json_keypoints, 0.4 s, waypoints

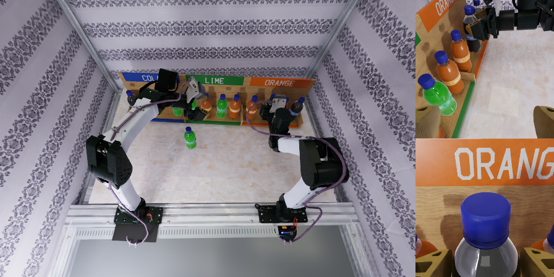R 474 -296 162, 99 -8 -15, -8 -100 1, 54. L 381 13 264, 13 -89 -44, -99 -13 -3, 76. Camera -104 1 848, 49 1 -87, 0 -100 -1
{"right": {"points": [355.9, -286.2, 180.2, 477.0, -258.7, 161.6, 471.2, -332.5, 162.1]}, "left": {"points": [364.8, 120.2, 316.6, 333.4, 7.0, 262.8, 428.1, 19.7, 265.7]}}

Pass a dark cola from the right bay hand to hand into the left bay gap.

{"right": {"points": [289.7, -269.1, 204.0, 408.9, -249.0, 195.8, 409.9, -282.3, 195.7]}, "left": {"points": [371.1, 106.7, 299.6, 333.9, -5.7, 247.7, 429.6, 5.1, 245.1]}}
